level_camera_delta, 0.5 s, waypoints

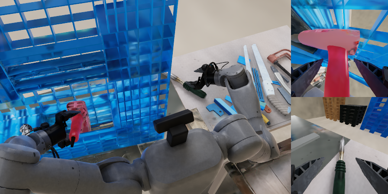R 223 1170 942, -67 56 48, 57 -2 82, 82. L -251 1027 605, 63 39 67, 7 -89 45, 83. Camera 1276, 0 82 58, 100 0 0

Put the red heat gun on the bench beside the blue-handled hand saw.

R500500500500500500499 L501500500500500500443
